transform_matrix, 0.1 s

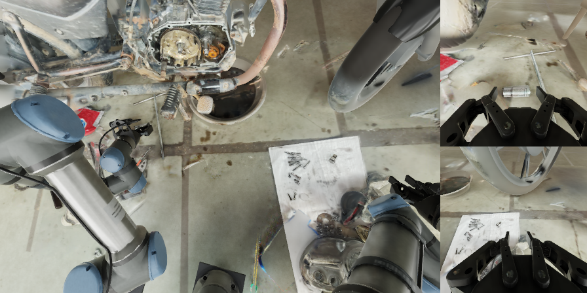R 479 -650 208, 65 18 -74, 27 -96 0, 41. L 544 343 48, 68 26 -69, 36 -93 0, 88. Camera 279 -199 918, 26 16 -95, 23 -97 -10
right matrix: 0.708 0.272 0.651 0.479 0.200 -0.962 0.183 -0.650 0.677 0.001 -0.736 0.208; gripper: 0.041
left matrix: 0.642 0.355 0.679 0.544 0.247 -0.935 0.255 0.343 0.726 0.004 -0.688 0.048; gripper: 0.088

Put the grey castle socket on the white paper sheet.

right gripper: 0.042
left matrix: 0.665 0.348 0.661 0.556 0.244 -0.937 0.248 0.349 0.706 -0.004 -0.708 0.022; gripper: 0.087
